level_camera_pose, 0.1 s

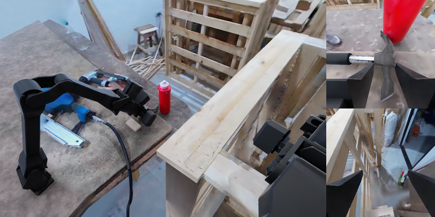R 308 338 199, 63 56 53, 65 -1 -76, 86. L -78 630 600, 47 75 46, 69 1 -72, 37. Camera 651, 0 71 71, 100 0 0
R577584300563556553565499424086 L480657400547575546569501428037

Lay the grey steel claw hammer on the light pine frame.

L480658400547576546570501428000
